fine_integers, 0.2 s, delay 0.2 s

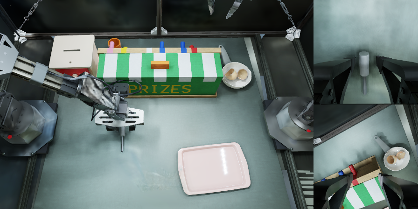R 299 -193 242, 1 1 -100, -45 -89 -1, 45. L -6 133 14, 7 -1 -100, -1 -100 1, 34. Camera -289 26 770, 44 -1 -90, -2 -100 1
29863,-19295,24193,-30451,7224,-61,4495,-597,13301,1392,31280,-165,1167,3442

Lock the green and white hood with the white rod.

29857,-19299,24184,-30464,7225,-56,4462,-673,12607,1910,31119,-145,1167,0
